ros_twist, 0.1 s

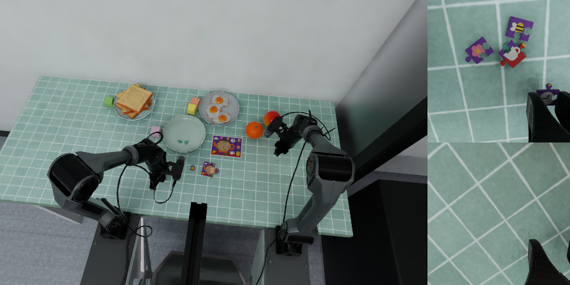R 343 -279 38, 9 12 -99, 81 -59 0, 29. L 175 174 31, 0 0 -100, -99 10 0, 18. Camera -153 -37 979, 46 3 -89, 9 -100 2

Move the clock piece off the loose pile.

right_twist: {linear: {x: 0.000, y: 0.000, z: 0.000}, angular: {x: 0.00, y: 0.00, z: 0.00}}
right_gripper: {position: 0.030}
left_twist: {linear: {x: 0.000, y: 0.000, z: 0.000}, angular: {x: 0.00, y: 0.00, z: 0.00}}
left_gripper: {position: 0.016}
